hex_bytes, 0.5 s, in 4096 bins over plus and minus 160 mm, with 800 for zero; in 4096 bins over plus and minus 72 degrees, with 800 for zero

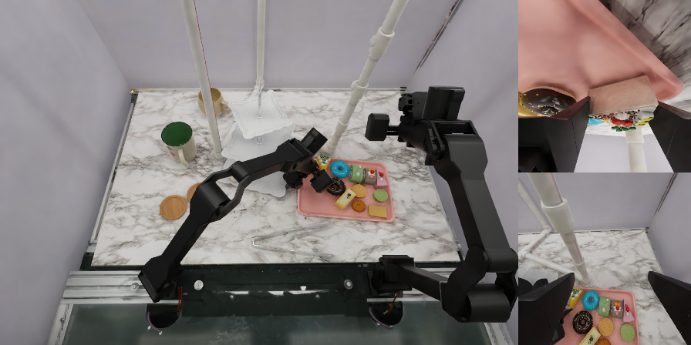R 350 554 463, 0 62 79, 100 1 -1, 86. L 199 824 478, 49 82 29, -52 0 85, 55. Camera 850, 0 87 49, 100 0 0

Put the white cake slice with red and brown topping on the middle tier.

8008008008008008000006FA5B36278157F0813680
